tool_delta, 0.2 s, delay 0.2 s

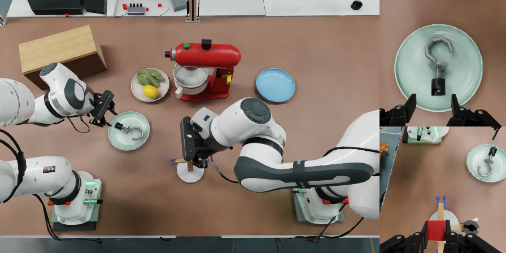R -4 767 190, -43 90 -5, -10 1 99, 27. L -365 961 402, 29 95 -12, -37 0 -93, 56. Camera 1058, -1 93 36, 100 1 0

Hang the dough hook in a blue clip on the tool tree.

R496502504500499500473 L501504540500496497499
